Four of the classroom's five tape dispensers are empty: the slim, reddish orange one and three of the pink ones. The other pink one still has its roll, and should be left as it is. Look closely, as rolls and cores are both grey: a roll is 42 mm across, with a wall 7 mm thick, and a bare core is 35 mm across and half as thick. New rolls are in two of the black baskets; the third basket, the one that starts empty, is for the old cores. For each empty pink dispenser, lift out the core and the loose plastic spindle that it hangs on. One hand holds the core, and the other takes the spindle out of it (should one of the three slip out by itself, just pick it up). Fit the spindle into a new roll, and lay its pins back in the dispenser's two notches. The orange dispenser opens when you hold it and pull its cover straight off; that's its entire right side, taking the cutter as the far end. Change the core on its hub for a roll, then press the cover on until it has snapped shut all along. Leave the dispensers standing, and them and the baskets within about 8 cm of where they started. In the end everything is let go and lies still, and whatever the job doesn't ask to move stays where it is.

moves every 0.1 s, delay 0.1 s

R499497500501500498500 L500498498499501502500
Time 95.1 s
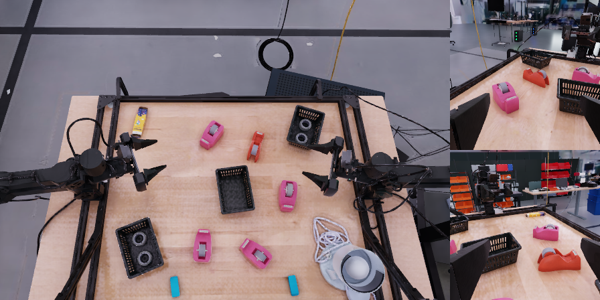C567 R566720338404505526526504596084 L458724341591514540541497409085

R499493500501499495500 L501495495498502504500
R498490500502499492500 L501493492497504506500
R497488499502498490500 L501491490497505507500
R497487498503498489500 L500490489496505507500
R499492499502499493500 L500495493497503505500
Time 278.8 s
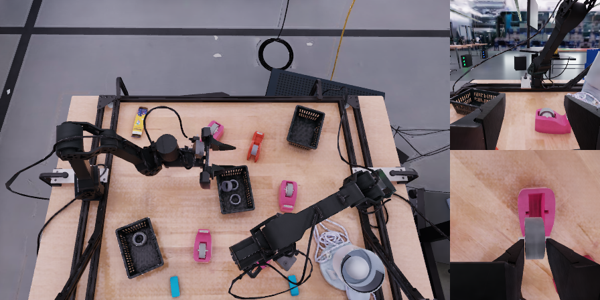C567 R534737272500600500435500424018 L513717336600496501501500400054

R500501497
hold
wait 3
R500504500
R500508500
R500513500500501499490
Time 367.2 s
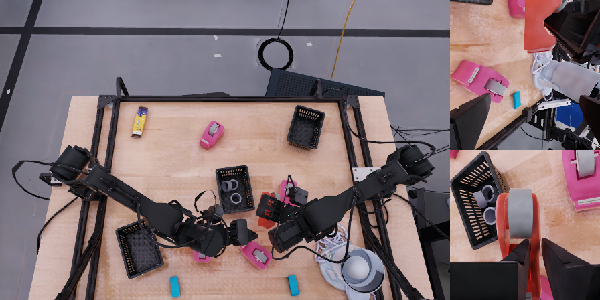C567 R544735304472589536588538474009 L521723278580560505560420502084

R507503520493508495491
R507503525490511494491
R507502531487514493491
R506503529487514493491
R503502527487514495491
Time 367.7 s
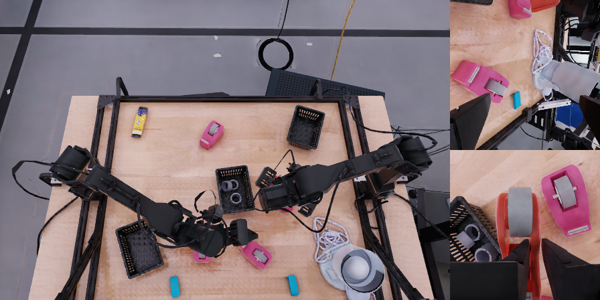C567 R548737317489596524584522450009 L521723278580560505560420502084

R502502527487514495491
R498502527487514496491
R496502527486515497491
R494502527486515498491
R493502528486515498491
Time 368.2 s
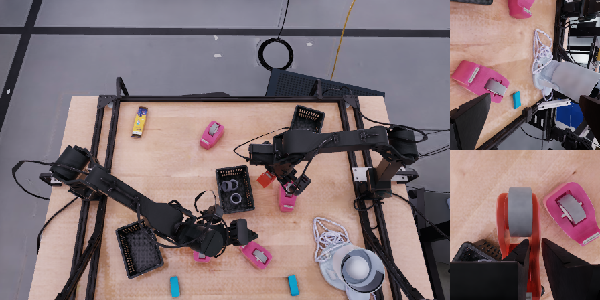C567 R548738331500600503569502427009 L521723278580560505560420502084

R490502530486514499491
R489501530486514500491
R487501531487514501491
R486501532487515502491
R491501521492509501491
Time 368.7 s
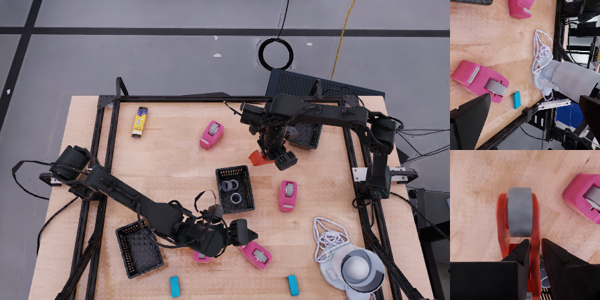C567 R542739346498598480548483414009 L521723278580560505560420502084

R491500520492508501491
R488500523492509502491
R490501525492510502491
R491500520494507502491
R491500516494506501491
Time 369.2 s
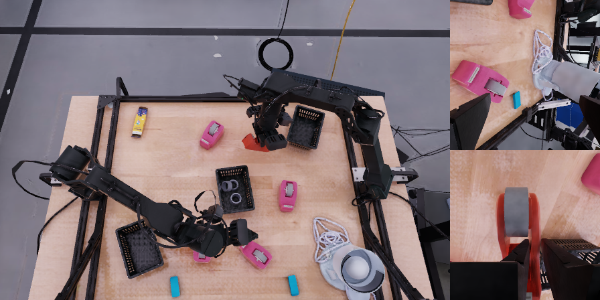C567 R537739357492594467534472410009 L521723278580560505560420502084

R492500514495505501491
R494501511497504501491
R495501509498503501491
R497500508498502501491
R498500505
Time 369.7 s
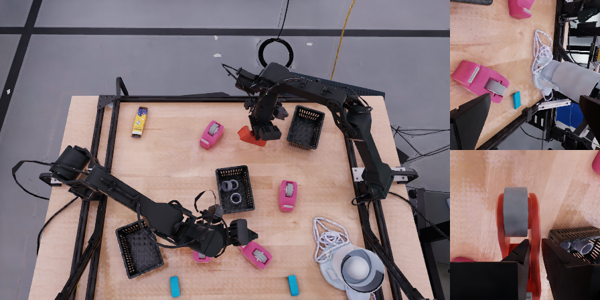C567 R533740363488592463527467410009 L521723278580560505560420502084

R498500503499501501491
R497500503499502501491
R497501504
R497500505498501500491
R498500505
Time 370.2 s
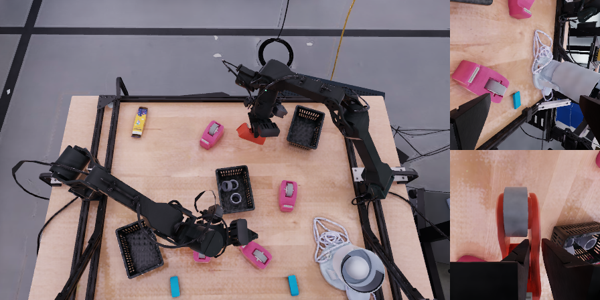C567 R532740365486591461525465410009 L521723278580560505560420502084

R499500502
R499500501504481509491
R500500500507461518491
R500500500509451522491
R500500499509451522491
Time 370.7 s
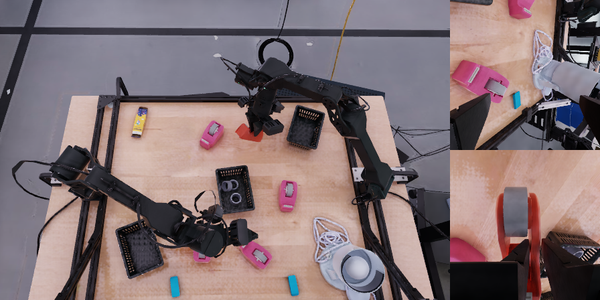C567 R532740366485590460559475423009 L521723278580560505560420502084

R500500500510452522491
R500500500510451522491
R500500500510451521491
R499499500510451522491
R499499499510451522491
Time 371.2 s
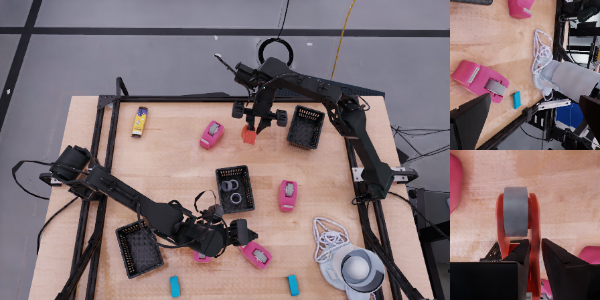C567 R531740367485590460599515495009 L521723278580560505560420502084

R500500500510451521491
R500500499509451521491
R500500499509451522491
R499500499510451522491
R500500499510451521491
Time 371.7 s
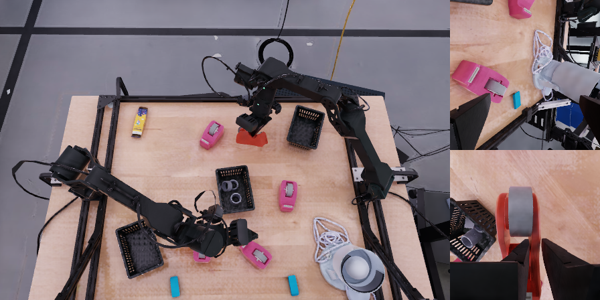C567 R531740367485590459556542571009 L521723278580560505560420502084

R500500500510451521491
R500500501509450522491
R500500500509451522491
R500500499510451522491
R500500499510451521491
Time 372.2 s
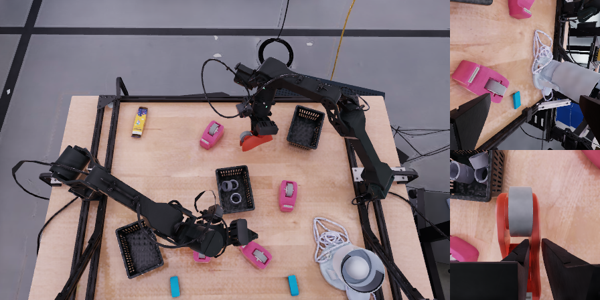C567 R530740366486590459466535587009 L521723278580560505560420502084

R500500500510451522491
R499501500510451522491
R500500499509451521491
R499499500506470513491
R500500500502490504491
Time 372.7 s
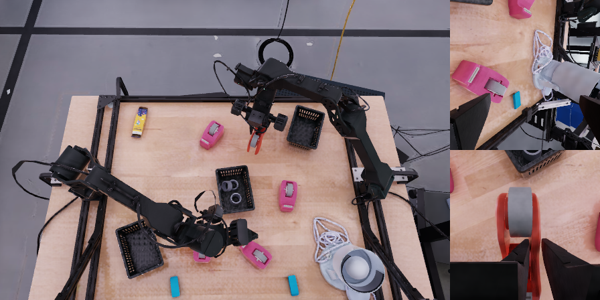C567 R530740366486590459405500532009 L521723278580560505560420502084

R500500499
hold
hold
hold
R500504500
R500508500
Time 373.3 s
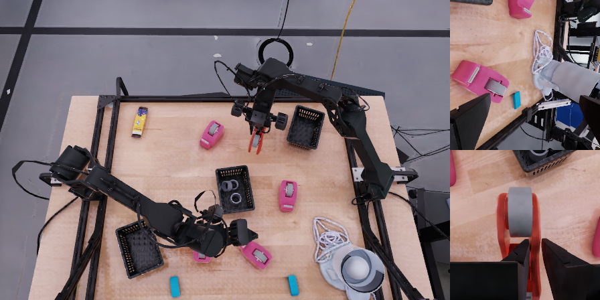C567 R530740366487590459404499529009 L521723278580560505560420502084

R500517500
R500523500
R500525500
R500525500
R500519500
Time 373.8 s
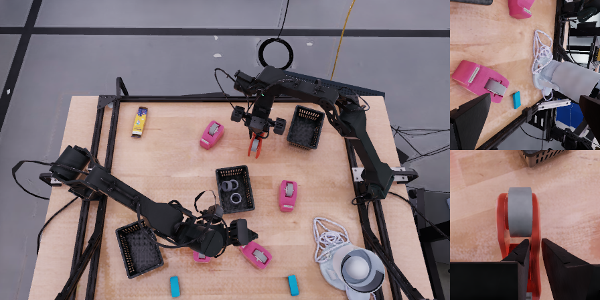C567 R530749365487590459404499529009 L521723278580560505560420502084

R500515500
R500510500
R500509500
R500508500
R500507500
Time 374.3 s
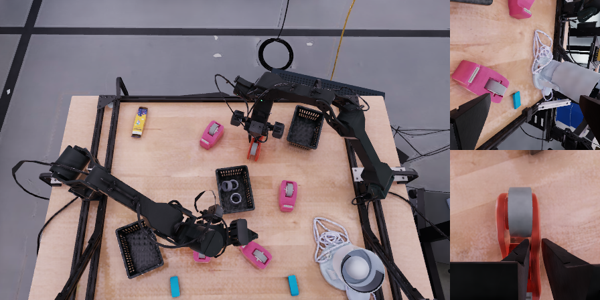C567 R530755365487590459404499529009 L521723278580560505560420502084

R500505500
R500504500
R500503500
R500502500
hold
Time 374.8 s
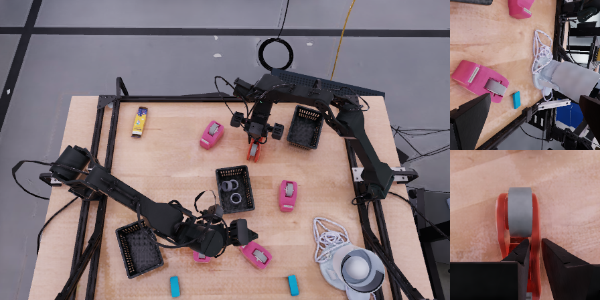C567 R530757365487590459404499529009 L521723278580560505560420502084

hold
R500500500499500500514
R501501500499500500510
R500500500500500500508
hold
hold
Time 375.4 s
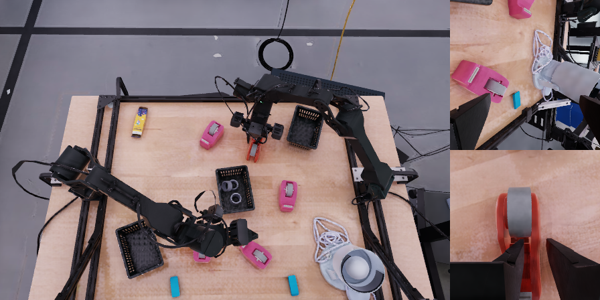C567 R530758366487590459404499529018 L521723278580560505560420502084

hold
R501496501
R501492503
R503484507
R504478511
R505475512
R505475511
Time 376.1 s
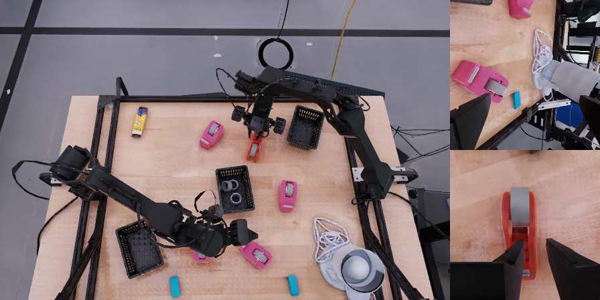C567 R531751369486590459404499529018 L521723278580560505560420502084

R504483508500500500540
R502489505500500500540
R500495502500500500540
R500499501500500500535
R501501500500500500523
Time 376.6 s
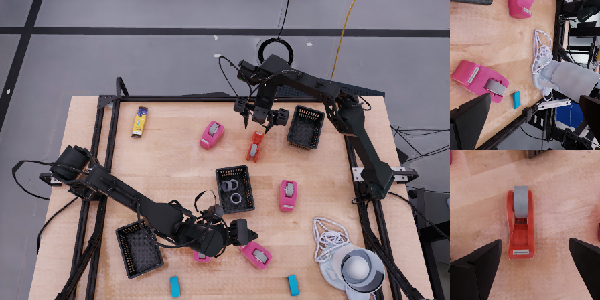C567 R532744372486590459404499529068 L521723278580560505560420502084

R500501500500500500511
hold
hold
hold
hold
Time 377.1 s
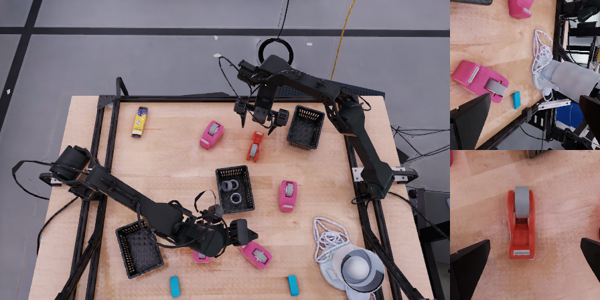C567 R533744372486590459404499529084 L521723278580560505560420502084

hold
hold
hold
hold
hold
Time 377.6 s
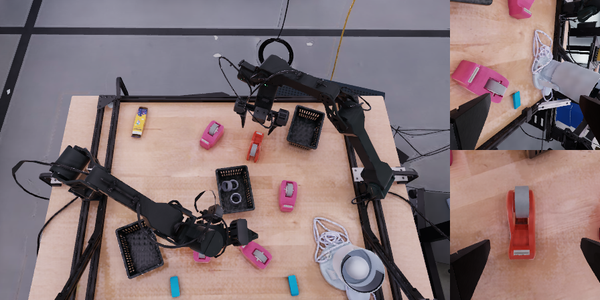C567 R532744372487590459404499529084 L521723278580560505560420502084

hold
hold
hold
hold
hold
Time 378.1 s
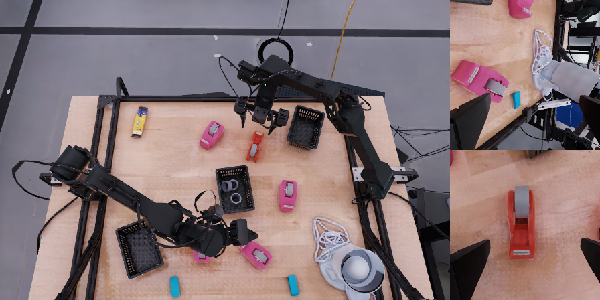C567 R532744372486590459404499529084 L521723278580560505560420502084

done
